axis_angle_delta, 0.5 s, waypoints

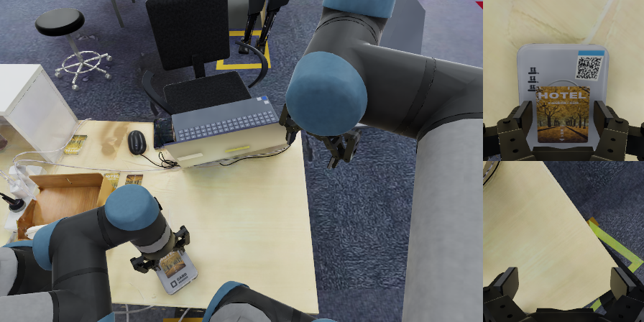R 336 -253 314, 1 0 -100, -65 -76 0, 85. L 217 69 43, 0 0 -100, 59 -81 0, 56. Camera 2 -115 742, 59 0 -81, -1 -100 -1

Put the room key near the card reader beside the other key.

right position: 0.0 0.0 0.0
left position: -0.4 -0.3 -0.1; rotation: 0.10 0.55 0.83 0.1; gripper: 5.6
